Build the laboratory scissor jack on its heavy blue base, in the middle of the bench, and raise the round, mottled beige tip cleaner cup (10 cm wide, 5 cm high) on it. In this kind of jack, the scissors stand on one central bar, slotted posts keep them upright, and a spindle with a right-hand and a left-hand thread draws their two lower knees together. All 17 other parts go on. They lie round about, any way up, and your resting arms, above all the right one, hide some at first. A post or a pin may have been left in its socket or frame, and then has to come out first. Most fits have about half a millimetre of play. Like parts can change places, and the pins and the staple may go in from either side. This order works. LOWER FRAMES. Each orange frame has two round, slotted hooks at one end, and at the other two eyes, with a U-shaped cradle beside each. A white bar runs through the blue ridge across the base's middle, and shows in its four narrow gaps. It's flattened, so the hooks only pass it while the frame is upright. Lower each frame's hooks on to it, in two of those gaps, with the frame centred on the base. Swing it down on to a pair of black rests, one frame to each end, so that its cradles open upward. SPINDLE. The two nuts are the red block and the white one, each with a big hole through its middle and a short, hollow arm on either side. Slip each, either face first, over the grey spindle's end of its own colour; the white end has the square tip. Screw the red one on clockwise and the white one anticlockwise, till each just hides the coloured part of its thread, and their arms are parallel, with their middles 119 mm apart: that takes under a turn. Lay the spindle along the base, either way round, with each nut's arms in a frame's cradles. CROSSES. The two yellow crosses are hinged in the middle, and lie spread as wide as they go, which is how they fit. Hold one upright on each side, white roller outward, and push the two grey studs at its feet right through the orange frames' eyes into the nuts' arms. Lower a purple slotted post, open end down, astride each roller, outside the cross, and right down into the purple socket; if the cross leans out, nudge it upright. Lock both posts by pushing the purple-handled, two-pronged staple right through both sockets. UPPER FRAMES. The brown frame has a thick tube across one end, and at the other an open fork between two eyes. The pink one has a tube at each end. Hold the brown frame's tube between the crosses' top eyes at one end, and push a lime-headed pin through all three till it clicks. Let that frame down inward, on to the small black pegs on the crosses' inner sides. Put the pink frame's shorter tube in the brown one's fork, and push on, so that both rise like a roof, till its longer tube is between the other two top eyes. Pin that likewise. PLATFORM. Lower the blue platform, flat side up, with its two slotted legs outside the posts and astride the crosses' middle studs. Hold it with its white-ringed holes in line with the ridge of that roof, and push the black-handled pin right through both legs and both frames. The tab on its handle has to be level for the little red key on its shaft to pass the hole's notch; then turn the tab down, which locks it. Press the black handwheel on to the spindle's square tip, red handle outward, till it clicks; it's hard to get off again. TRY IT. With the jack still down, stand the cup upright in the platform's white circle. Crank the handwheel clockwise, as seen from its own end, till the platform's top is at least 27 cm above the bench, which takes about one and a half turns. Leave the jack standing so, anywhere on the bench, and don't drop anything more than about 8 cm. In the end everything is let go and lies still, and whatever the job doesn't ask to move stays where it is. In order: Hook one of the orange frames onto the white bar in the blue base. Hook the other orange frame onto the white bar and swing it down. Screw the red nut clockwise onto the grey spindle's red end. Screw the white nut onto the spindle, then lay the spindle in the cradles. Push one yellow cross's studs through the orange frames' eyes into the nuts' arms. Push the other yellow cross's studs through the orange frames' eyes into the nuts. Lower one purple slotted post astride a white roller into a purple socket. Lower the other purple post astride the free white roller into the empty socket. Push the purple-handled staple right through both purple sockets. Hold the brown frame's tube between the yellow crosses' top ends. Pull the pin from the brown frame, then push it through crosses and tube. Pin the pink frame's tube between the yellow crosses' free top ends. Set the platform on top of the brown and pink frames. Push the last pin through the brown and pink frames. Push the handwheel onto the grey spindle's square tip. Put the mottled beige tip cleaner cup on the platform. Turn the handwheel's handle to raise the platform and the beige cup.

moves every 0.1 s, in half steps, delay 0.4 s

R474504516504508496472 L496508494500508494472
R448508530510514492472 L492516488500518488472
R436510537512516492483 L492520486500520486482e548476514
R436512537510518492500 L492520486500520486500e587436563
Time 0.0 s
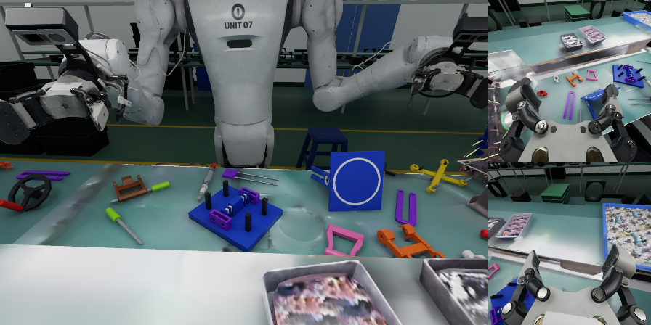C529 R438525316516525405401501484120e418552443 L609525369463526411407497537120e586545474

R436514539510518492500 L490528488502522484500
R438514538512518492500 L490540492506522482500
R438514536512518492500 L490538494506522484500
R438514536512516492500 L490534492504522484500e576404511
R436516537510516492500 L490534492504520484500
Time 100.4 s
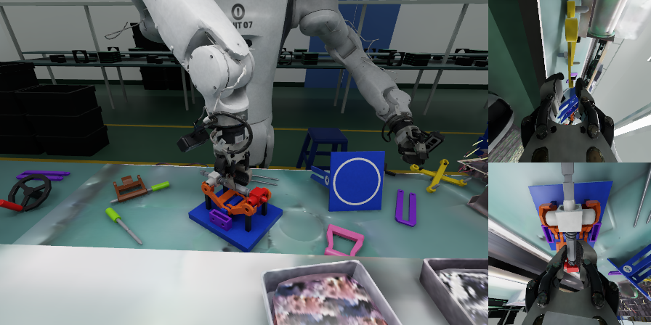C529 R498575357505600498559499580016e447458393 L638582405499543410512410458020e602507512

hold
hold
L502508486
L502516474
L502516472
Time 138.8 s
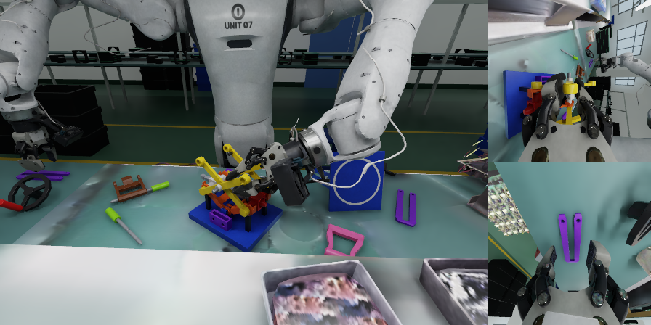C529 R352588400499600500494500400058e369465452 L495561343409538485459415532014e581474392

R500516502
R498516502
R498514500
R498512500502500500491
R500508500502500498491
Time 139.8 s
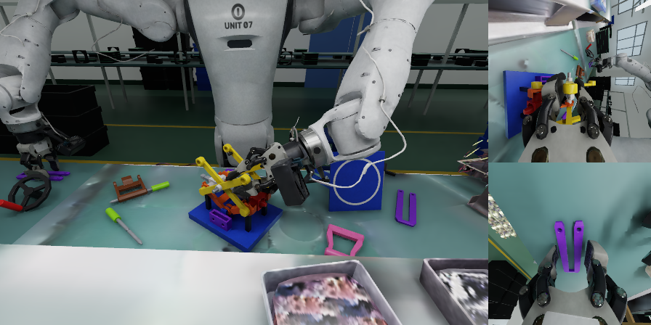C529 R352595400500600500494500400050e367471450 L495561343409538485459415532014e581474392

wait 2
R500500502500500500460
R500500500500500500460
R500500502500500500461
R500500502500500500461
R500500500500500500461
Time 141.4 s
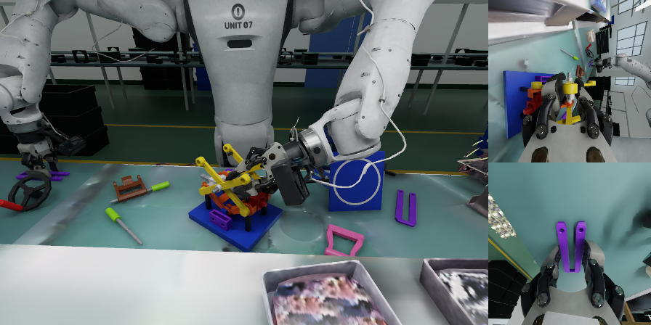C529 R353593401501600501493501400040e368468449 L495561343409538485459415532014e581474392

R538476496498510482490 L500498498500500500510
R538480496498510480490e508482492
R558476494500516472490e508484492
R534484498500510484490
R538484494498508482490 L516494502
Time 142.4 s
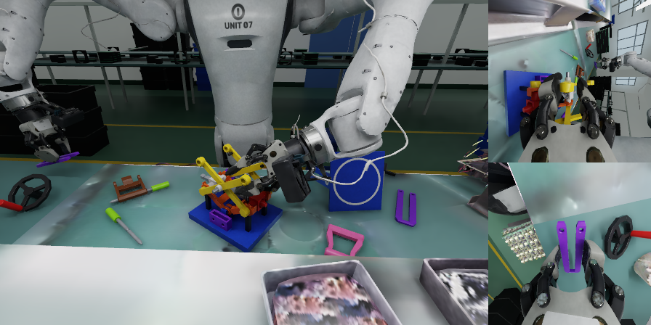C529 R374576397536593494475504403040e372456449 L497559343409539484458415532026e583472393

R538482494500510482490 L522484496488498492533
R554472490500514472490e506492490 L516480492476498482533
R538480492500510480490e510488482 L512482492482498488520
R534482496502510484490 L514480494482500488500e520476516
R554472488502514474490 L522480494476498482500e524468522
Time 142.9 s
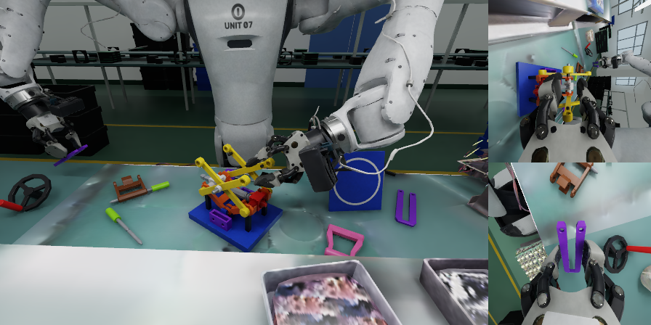C529 R385571394551586489466508406040e373455448 L505555344410540483456417535038e590468397

R538480494502510480490 L512476494484498490500
R538478490502510480490 L512476498482498488500
R554468484502514472490e508494484 L522474496474496482500
R538480490500510482490e510490476 L514478500484498490500
R534482494502508482490 L514478502484498488500
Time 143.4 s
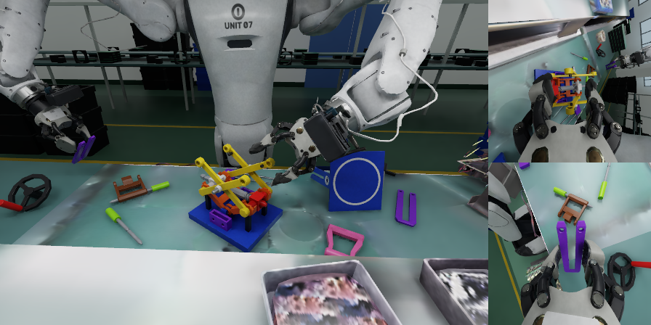C529 R396564391565574483459516410040e374454446 L509550342416547473446431548058e593460400

R550468488502514472490 L524472500474496482500
R558462482502518466490 L524460502468494482500
R558460482504516466490e504502486 L526460506470494482500
R556462482504516468490e504500480 L524460510470496482500
R554464482506514468490 L526458510468496484500e524476538
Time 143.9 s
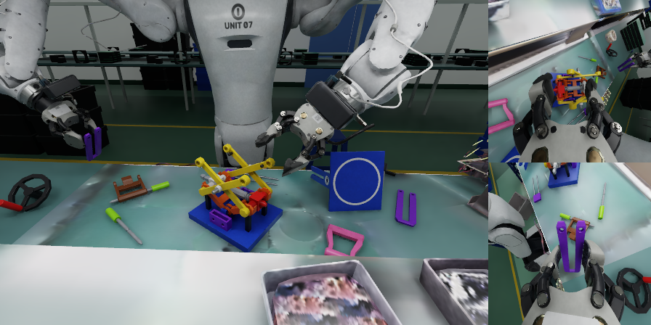C529 R407557387577558475453527416040e375454444 L514544340424552460436451559058e595451406

R552462482506514466490 L524462514468498486500e528484536
R550462480504516466490 L522462514468498488500
R548462480504516466490 L516466512466500490500
R548462480506516466490e500510486 L512470510466504492500
R546462480506514466490e500512484 L508478506468510494500
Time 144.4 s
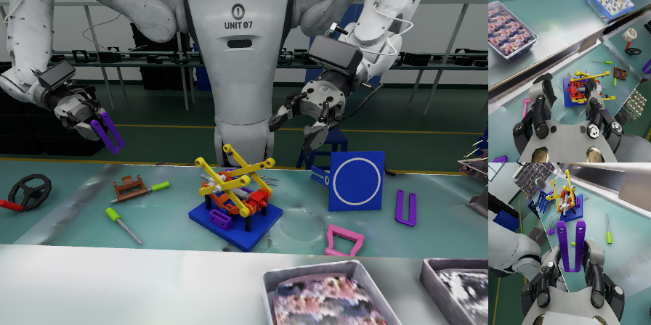C529 R421547381587534464452544424040e374455442 L521534341434548441427481566058e599443414

R544466482506514468490 L504480500468512496500
R540466480506514466490 L496486492470516496500
R540466480506514466490 L492490488472520496500
R536466478506514466490 L486490484474522496500e500522482
R536468480508514466490 L482490484474522496500e498522480
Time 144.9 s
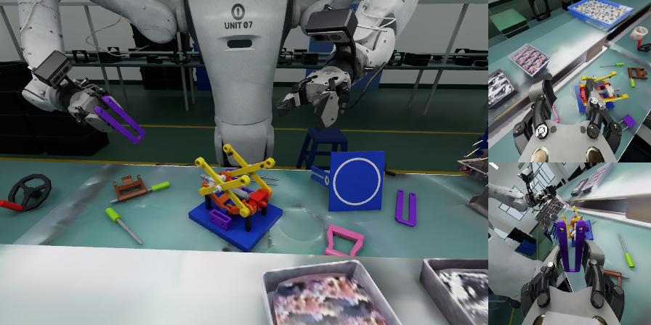C529 R432537375587509452457561434040e373459440 L523525342433531433431508572058e602442417

R534470480508514464490 L478486482474524496500
R532472480508512464490 L474490484476526494500
R528474480508512464490 L472488486476526494500
R528476482508512466490 L470488488478526492500
R526478482508512466490e484572526 L468488490478526490500
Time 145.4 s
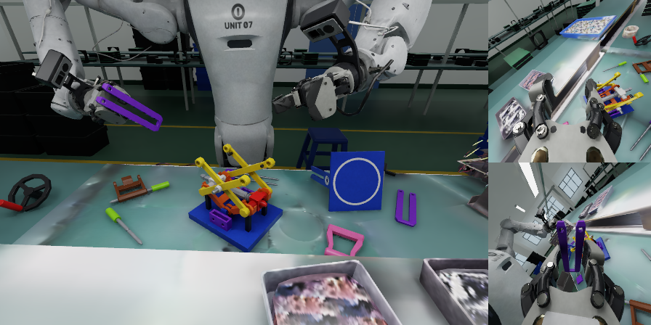C529 R441528369579486441470576443040e371467440 L518521339420517442448530580058e600446412

R526480480508512466490e488572518 L468486490476526490500
R520482480508514464490 L468486494478528488500
R520488482510512464490 L468486496478528488500
R526496486512508466490 L466486496476526488500e478504486
R526496484510508466490 L466488498478524486500e478504486
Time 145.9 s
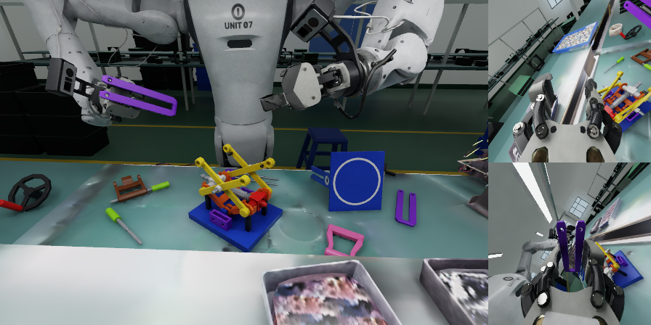C529 R448521363565468431490586450040e369480440 L511518337409513460471551581058e593447406

R524496484510508466490 L468486500478524486500
R524498484510508466490 L466486504478526484500
R522500484510508464490 L468486506478524484500
R520502484510506464490 L468486506476524484500
R518500484518506474490 L470488506476524482500
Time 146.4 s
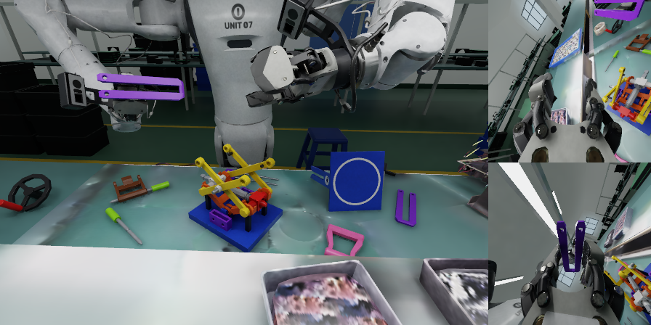C529 R451518357543456421513589457040e373488429 L502514336404518480497568573058e586447403

R514498490512502488490 L482492504486514490500
R508496500 L494494500496504498500
hold
hold
hold
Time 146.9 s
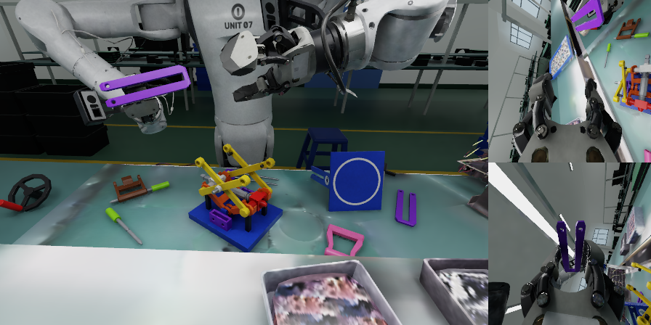C529 R455517353527456414531588465040e378493419 L495511338404529494520579558058e578444401

hold
R518510500512496508490 L496508520484496498500
R532522498524490518490 L492514540470494496500
R540524504528484518490 L492514556468494496500
R538526508530484514490e492460508 L492512554468492496500
R522514506516490508490e486490518 L492512554468492496500
L490514554468492496500
L490516554468492496500e486482512
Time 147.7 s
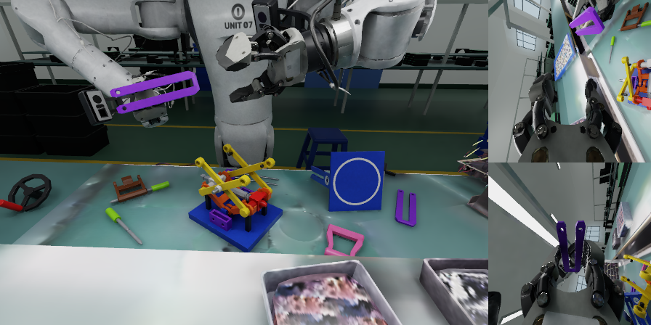C529 R460522353536472411525595480040e379488418 L494513343405529485520588543058e578439404

L492518556468494496500e482486506
L492512552472494498500
L492514544478494496500
Re494508510 L494514536482496496500e516510496
Re494510510 L498506520490498500500e538516496
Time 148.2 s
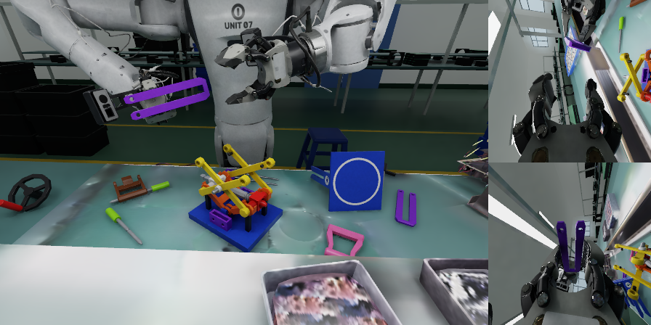C529 R463524354541480411523597488040e378485420 L492516355408523469520597514058e575433408

L498502514494496502500
L498502516490496500500
L496506520492500498500e512510494
L498504516494498500500e520514494
L498502512492496502500
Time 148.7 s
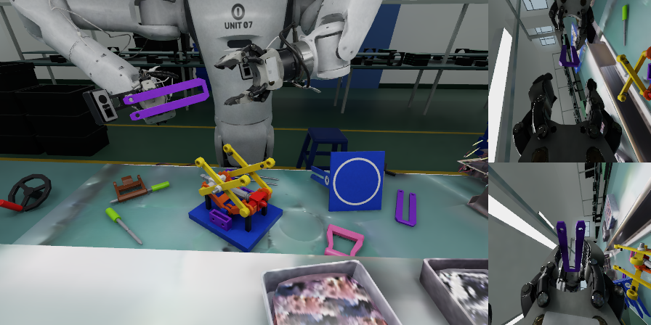C529 R463524354540480411523597488040e377486420 L491518362410520462522598499058e574434408

L496504516494498502500
L496508516494498500500e526518494
L500506510e546524496
L500498504
hold
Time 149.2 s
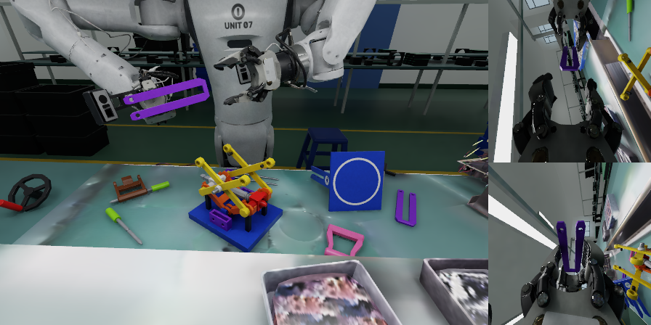C529 R463524354541480411522597488040e377486420 L490519366410517459522597491058e576435406

hold
hold
hold
hold
hold
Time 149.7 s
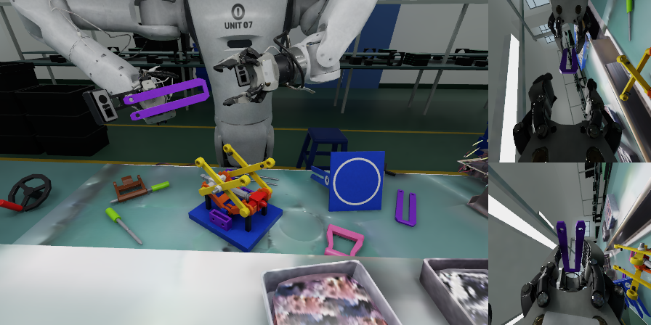C529 R463524354541480411522597488040e377486421 L490520367411516458523597489058e580439405

hold
L484504494
L470506488502498500500
L470504486e522530488
L474502488e538536490
L480498486
L482500492
L490502494e524524496
L492502494e530528496
L492500490
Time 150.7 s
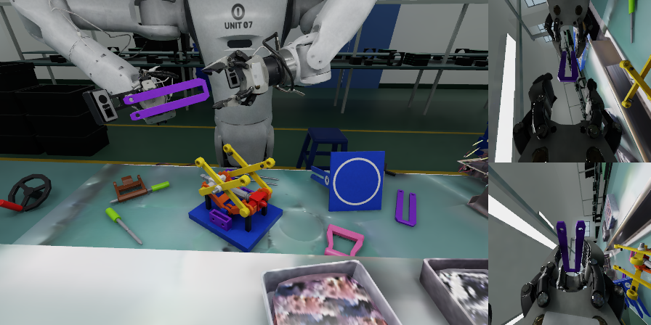C529 R463524354541480411522597488040e377486421 L484521364411517457523597491058e583444403

L488500494
L488502494
L490502492e510516496
L494502494502500500460e512516498
L500498496502500502460
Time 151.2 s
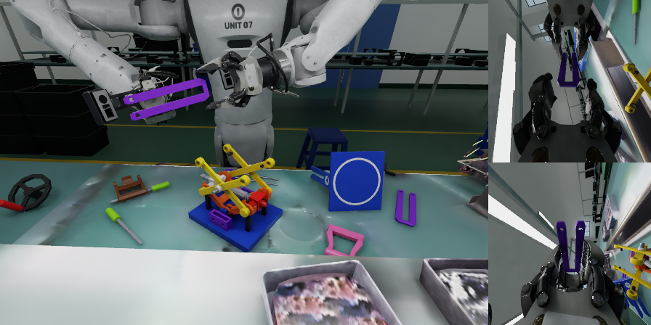C529 R463524354541480411522597488040e377486421 L481521363411517457523597491058e585448401

L500500498500500500460
L502500498500500500460
L502500498500500500460
L500500498500498500460
hold
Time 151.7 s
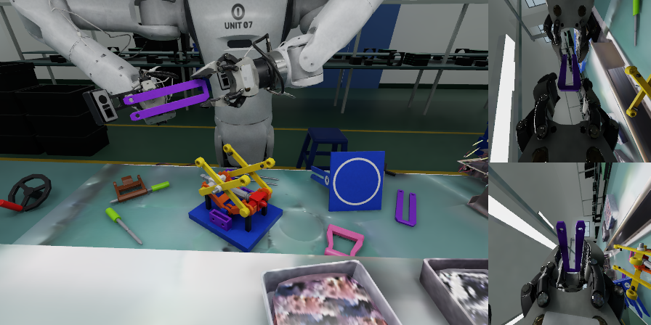C529 R463524354541480411522597488040e377486421 L479521363411517458523597491043e586450401

hold
hold
hold
R502498502500500500520
R502498502500500500520
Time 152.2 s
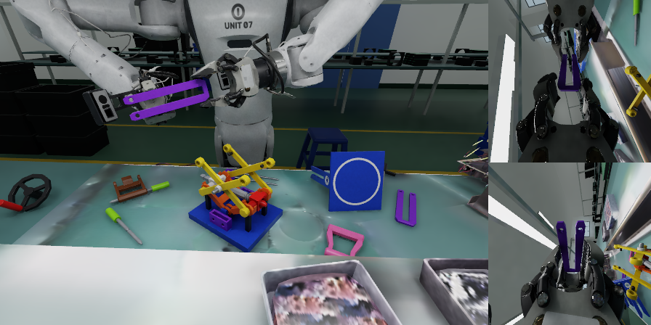C529 R463524354541480411522597488040e377486421 L479521363411517457523597491043e586450401

R502500500500500500517
R498502498
hold
hold
hold
R488508526
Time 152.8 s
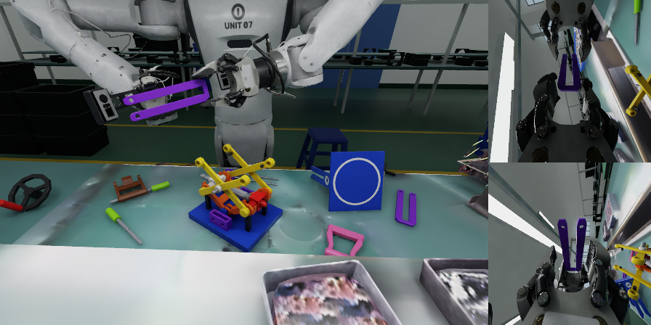C529 R463523354541480411523597488059e376486422 L480521362411517457523597491043e586450401

R474514554
R472522554
R480534526508500516500 L504478494500508486490
R486546508512500530500 L508454488500516472490
R488542496512498532474 L510436476496516470490e524434558
R492544492512498532474 L508440476494514470490e514446550
R490542488512498532485 L508448476496514472490
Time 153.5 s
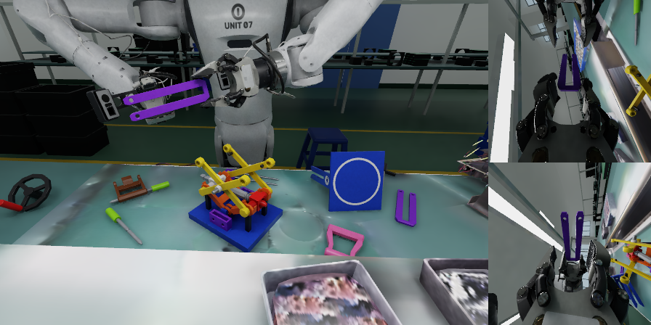C529 R459528362542484411517598490059e373487428 L480522363411522460527596492043e586447403

R492544490514496532500 L506452478496516472490
R488544490514496532500 L506460476496516470490
R488544492516496532500 L504464478496514468490
R486544492518498530500 L506470476496514470490
R484544494518498528500 L504474478498516470490
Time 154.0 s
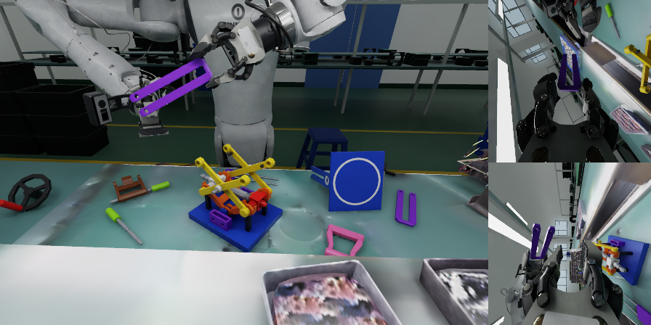C529 R456541360545509411487599503034e371482432 L482511360416548474552584485043e587434413

R482544496520496528500e504478498 L506482478498516468490
R480544496522496528500e504478496 L504482478496516470490
R478542496522498526500 L504490478496516470490
R476542500524500526500 L504496478498516470490
R476540502526500526500 L504502480498516468490
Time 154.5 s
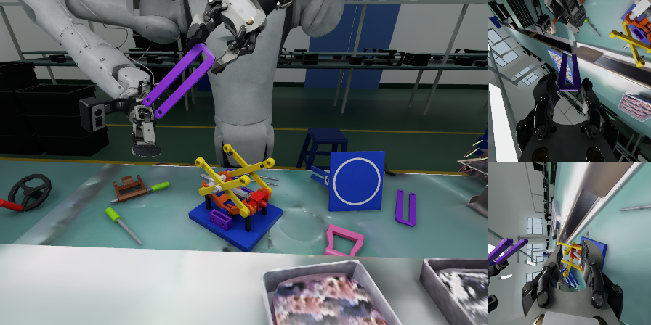C529 R452555359540537416459589520034e372475430 L484506356431571486572565475043e578427416

R476536500526500524500 L506506480498516468490
R474534500526500522500 L506512480498516468490
R474534504526500520500 L508518478498514470490
R474530506528502518500e516486482 L506524480500514470490
R474528508530504518500e516488480 L506528480500516468490
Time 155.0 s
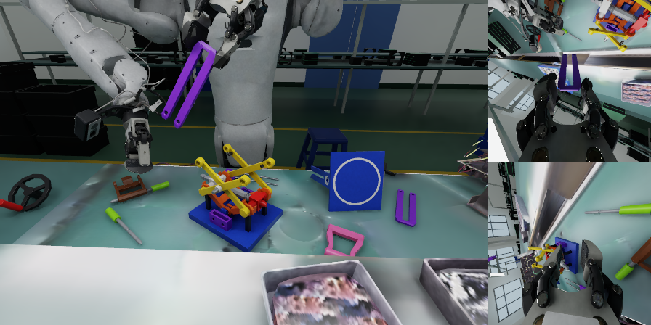C529 R445567360528565429440569540034e375469427 L486506352453588495583542462043e563425414

R474526508530506516500 L504532480500518468490
R476526512530506514500 L506536480500516468490
R476522514530506512500 L506546482498516470490
R478520514532508512500 L506554482498516470490e452550474
R488510506518504506500 L504534490500508482490e478536478
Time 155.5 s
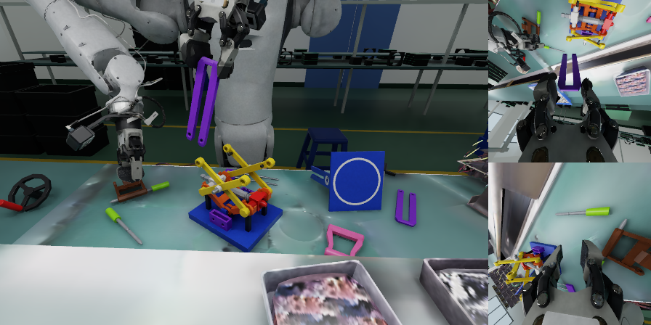C529 R437576363512586450432544559034e380464421 L489512348481598500584516449043e548430410

R492506504514504504500 L494530498
R488508514520506504500 L498532498500502500490
R490506508518506504500 L500536500
R494504504510504502500 L500526500
R494506508514504502500 L502512500
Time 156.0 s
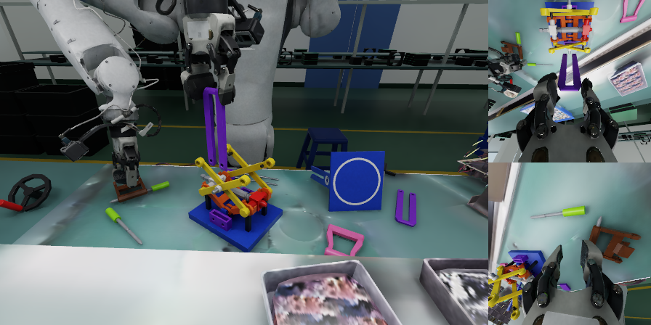C529 R431580368502596471434523571034e385462416 L490522344501600499581499441043e537438406

R492506516520508502500 Le512508490
R494504510518508502500 Le514508490
R496502506512504502500 L496500504
R498502506512504500500
R498502510516506500500
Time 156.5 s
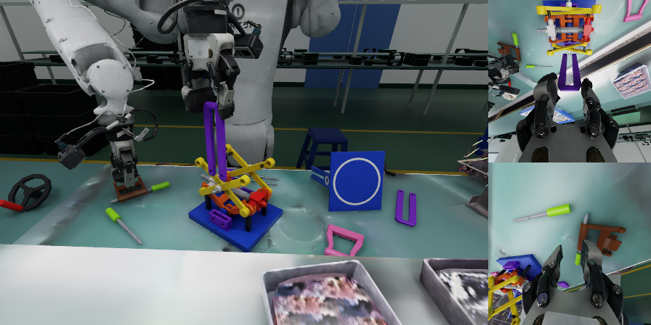C529 R429582371498599487437509577034e388461413 L491527344502600499580498440043e537440404

R496502510516508500500
R498502510514508500500e528484482
R498500506508504500500e530480484 Le510508492
R494500500 Le508508492
L496502502
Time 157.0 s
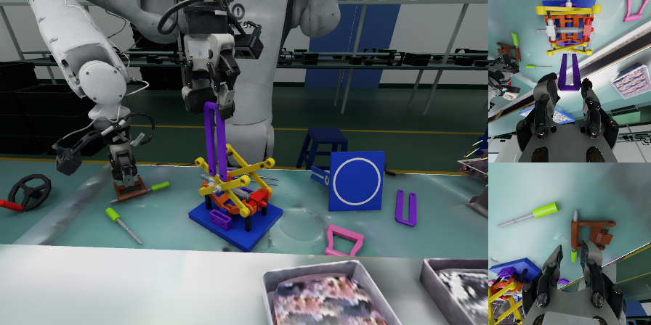C529 R427582374497600501442498581034e391460410 L490527344501600500580499440043e539441403

hold
hold
hold
hold
hold
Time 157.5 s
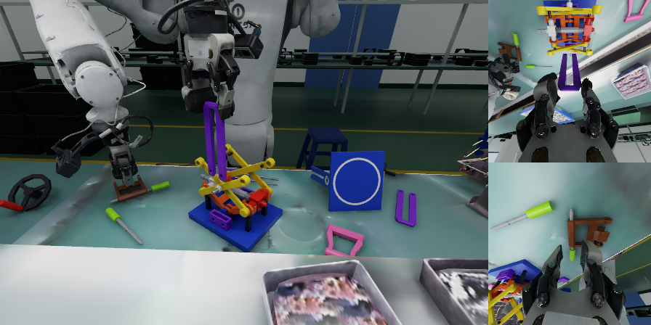C529 R427582375497600504443495582034e394458408 L490527345501600500580499440043e540441403

hold
L498508498500498498490
L496514496
L496514498
L500508498
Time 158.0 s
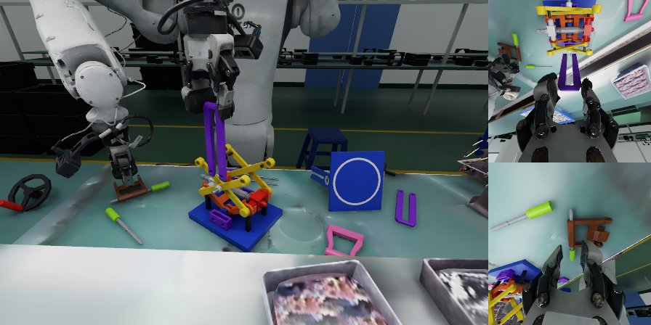C529 R427583375497600504443495582034e394458408 L490527345501600500580499440043e540442402

L502530498
L502556498
L502544504e504526484
L502540506e506524484
L502542504
